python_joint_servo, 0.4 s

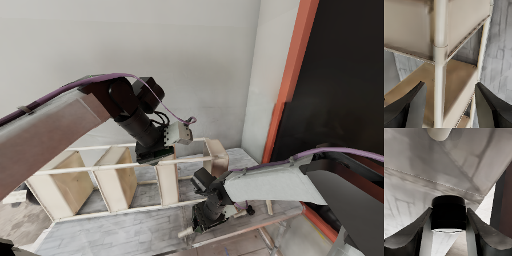R joints 46 92 49 -30 0 110, 206 31 43, 20 21 -96, -87 -42 -27, 28. L joints -21 72 95 -81 1 59, 247 163 318, 48 -20 -85, -87 -20 -45, 45. Camera -83 10 557, 92 8 -39, 7 -100 -3
right.servo_j([0.803, 1.611, 0.854, -0.526, -0.004, 1.912])
right.gripper.move(0.028)
left.servo_j([-0.374, 1.260, 1.665, -1.421, 0.016, 1.038])
left.gripper.move(0.045)

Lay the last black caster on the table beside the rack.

right.servo_j([0.828, 1.717, 0.824, -0.319, 0.023, 1.959])
right.gripper.move(0.000)
left.servo_j([-0.369, 1.278, 1.656, -1.433, 0.081, 1.050])
left.gripper.move(0.046)
